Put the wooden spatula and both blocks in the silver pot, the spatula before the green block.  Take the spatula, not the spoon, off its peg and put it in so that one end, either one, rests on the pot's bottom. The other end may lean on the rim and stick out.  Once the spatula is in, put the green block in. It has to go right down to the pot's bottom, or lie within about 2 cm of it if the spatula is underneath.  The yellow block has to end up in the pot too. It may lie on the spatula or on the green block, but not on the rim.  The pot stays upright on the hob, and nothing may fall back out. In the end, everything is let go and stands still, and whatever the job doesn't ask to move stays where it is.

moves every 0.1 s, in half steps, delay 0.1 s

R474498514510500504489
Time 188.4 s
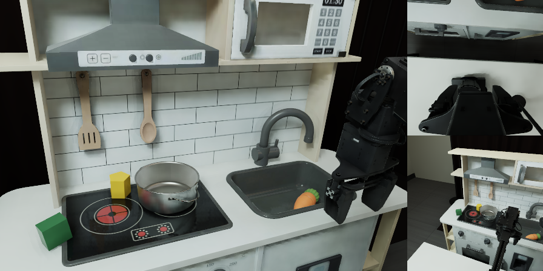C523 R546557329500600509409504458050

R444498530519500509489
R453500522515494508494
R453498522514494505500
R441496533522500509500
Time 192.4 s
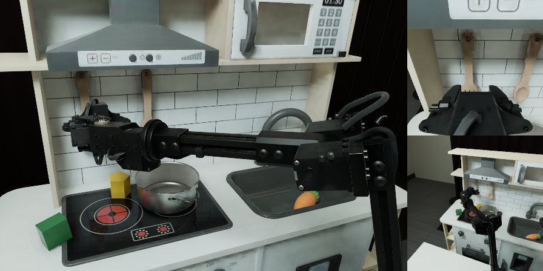C523 R453549380465520592406500465040

R487510515
R487506515501500501500
R487504515
R489508512501498501500
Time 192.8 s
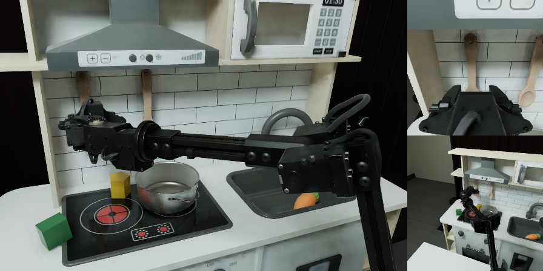C523 R451550382465518592406500465040

R493508507
R496506504
R497506503
R497506503
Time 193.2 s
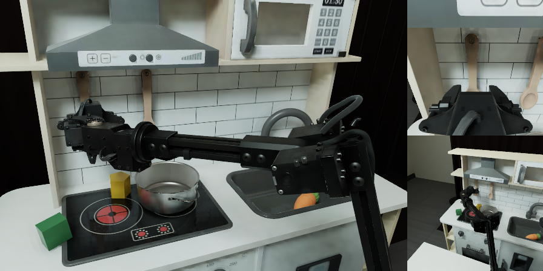C523 R450550383465517592406500465040

R497506503
R497506503
R497506503
R497504503
R500504503
hold
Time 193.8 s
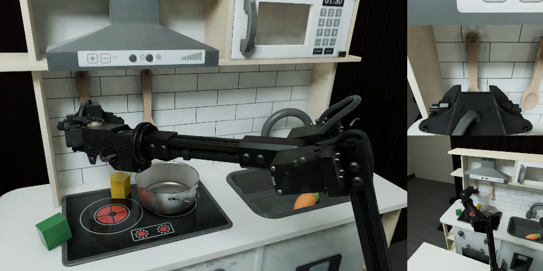C523 R450550383465517592407500464040

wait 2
R492500515
R487500529
R489502533
R492508527
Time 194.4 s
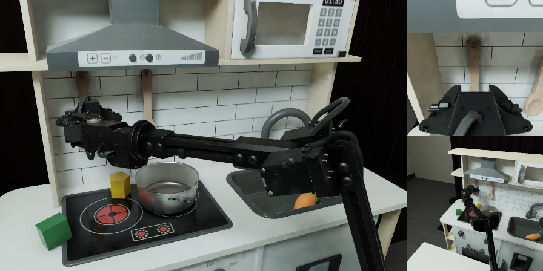C523 R449549386464515592407500464040

R495506514
R496504510
R495502512
R494502513
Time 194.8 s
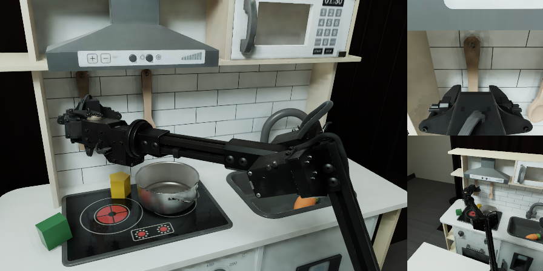C523 R447550390464516592407500464040

R494504516
R494504516
R496504507499500499460
R499502501499500499460
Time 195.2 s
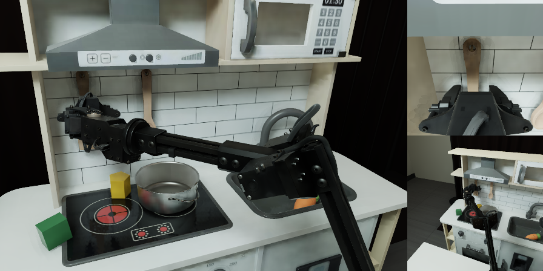C523 R446550392465516592407500464032

R500500500499500501475
R501502501497502503484
R501500501497502503484
R501502501499502501485
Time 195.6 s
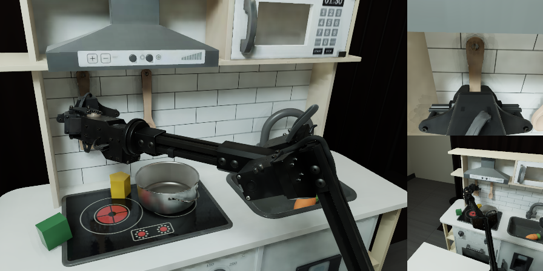C523 R446550392464516592407502463016

R503500500
R503498500
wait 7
R508498483
R514498464
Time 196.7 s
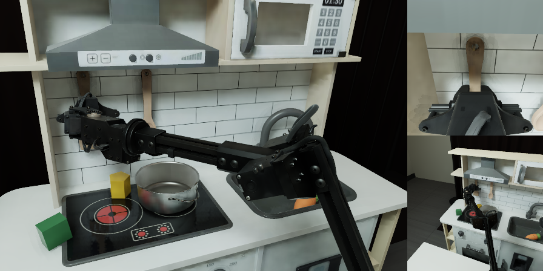C523 R446550392464516592407501463016

R526502450496502499490
R532504446493504496490
R555504460486508495490
R566502471478510494490
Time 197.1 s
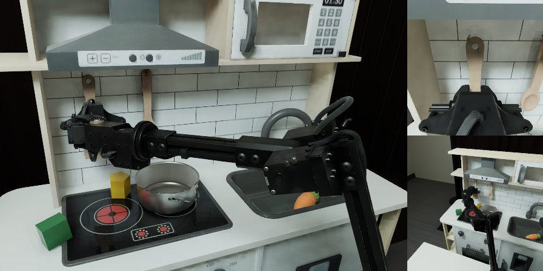C523 R452552385467521592406500466016

R560492481483510495490
R562494491480510495490
R572504498474512493490
R564500506483512495490
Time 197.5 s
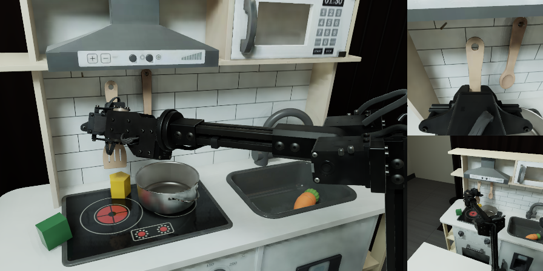C523 R463553381473538589404498472016

R566498511483514495490
R573508512474516490490
R557504511481512494490
R559508515478512494490
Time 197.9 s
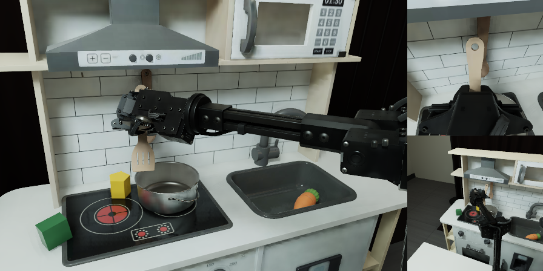C523 R475554383482552584402498480016

R564520512470512492490
R559534515467512492490
R545544516464510492490
R528556514463506494490
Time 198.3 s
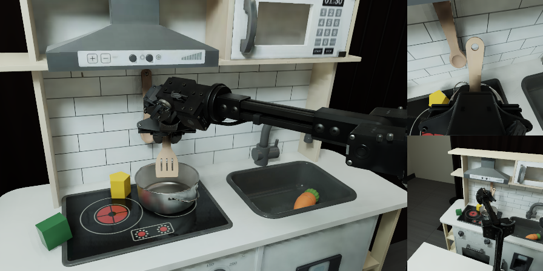C523 R485560385490570570401499487016

R514554515467502495490
R509544511478502494490
R506536508483502495490
R503534505483500495490
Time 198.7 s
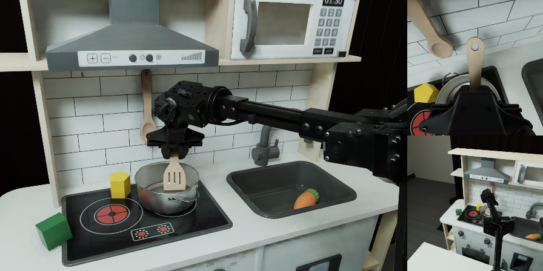C523 R487569387493583555401499489016

R505532507486500495490
R504526504490500496490
R503518503494500497490
R501518501
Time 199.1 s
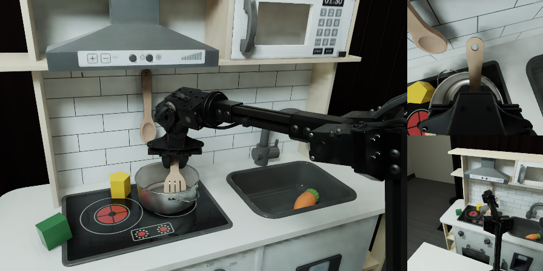C523 R488574387494587549401499489016

R501518501494500497490
R503520500494500497490
R501520501
R501516501496500499490
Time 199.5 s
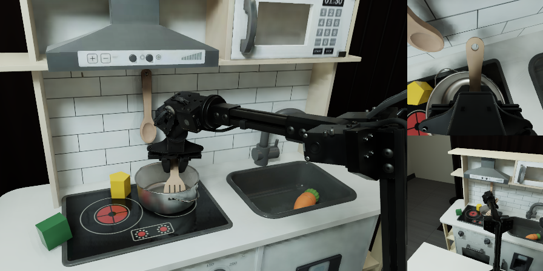C523 R488576388495588546401500489016

R503510500
R503506500
R503506500
R501506499
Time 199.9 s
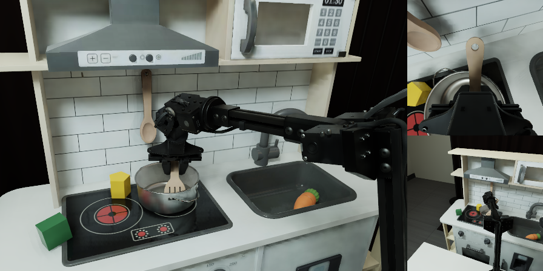C523 R488577388495589545401499490016

R500504500
hold
R501506499
R501506499
R500504500
R501504499
R501504499
R500504500
R501506499
R501504499
R500504500
R501506499
R501504499
R500504500
R501504499
R501504499
R501506499
R501506499
R501504499
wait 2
R500504500499498499514
R500504500499498499509
R501504501500500500506
R503506500
hold
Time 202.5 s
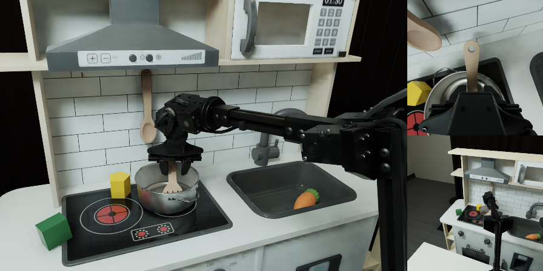C523 R488577388495589545401500489025

hold
R501478487
R501452474499498499500
R479456457496484496500
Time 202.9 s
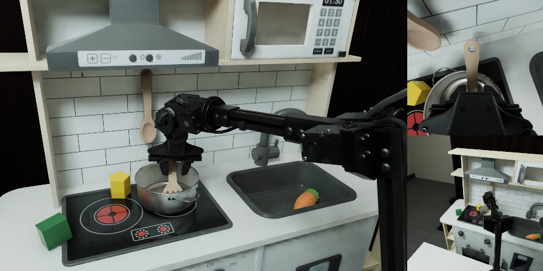C523 R489577387496590543400501490025

R455458451497470497500
R439476442494462497525
R433486443493460496525
R436492445491462495514
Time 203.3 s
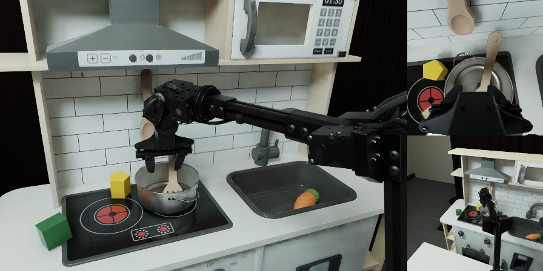C523 R483571380492592539403502475035

R436494445491460495500
R436502445491460492500
R435500447493462493500
R435502444491462495500
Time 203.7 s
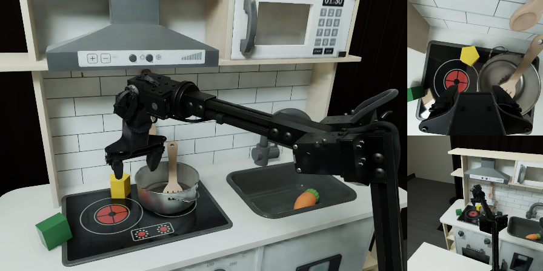C523 R470569369484594531415503448049

R435506444490462493500
R457504461494474495500
R458510463496478496500
R454512456494476495500
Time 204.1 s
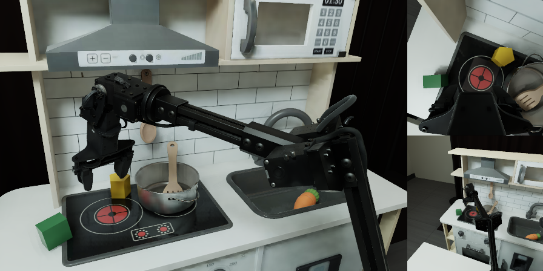C523 R460569362481596522428502431049

R452514454494476495500
R465514464496482496500
R474512472497486497500
R476510476497488497500
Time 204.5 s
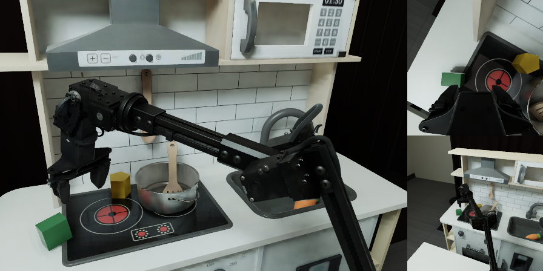C523 R453571356480597517437501423049

R477508474497488497500
R479508476498490496500
R482508478498492496500
R485508481499492499500
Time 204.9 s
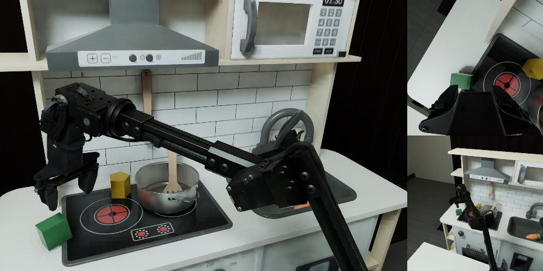C523 R449572353480597515441501419049

R488508481499490499500
R486504482499490499500
R486504482499492499500
R491504486
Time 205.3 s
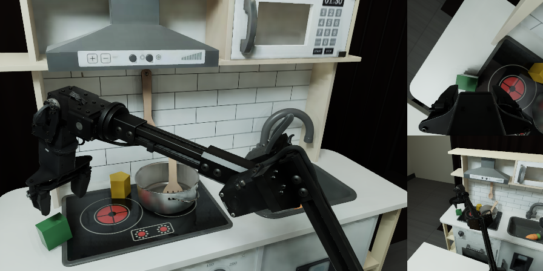C523 R447573352480597514444500417049

R495504488
R498500490
R498498490
R497498489
R498500490
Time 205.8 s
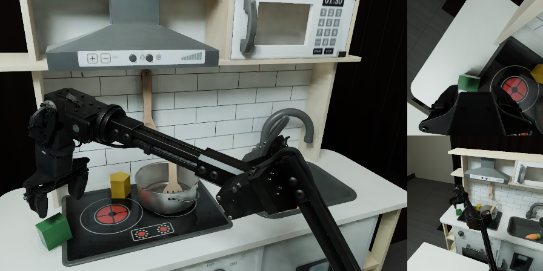C523 R446573351480597513445500417049

R498500490
R498500490
R498500490
R498500490
R498500490
R498500490
R498500490
R498500490
R498500490
R498500490
R498502490
R498500490
R498500490
R498500493
R498500496
